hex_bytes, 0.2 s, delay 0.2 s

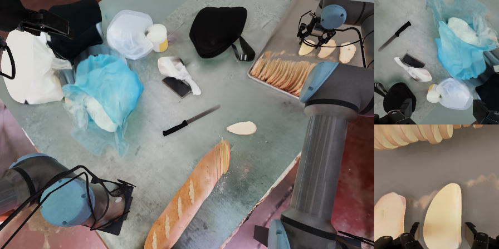R 494 874 754, 2 100 -2, -89 3 46, 69. L -358 353 399, 9 89 44, -98 0 20, 88. Camera 892, -11 92 38, 99 11 0

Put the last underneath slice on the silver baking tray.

8367FD6818018087FF343800800800800800800000
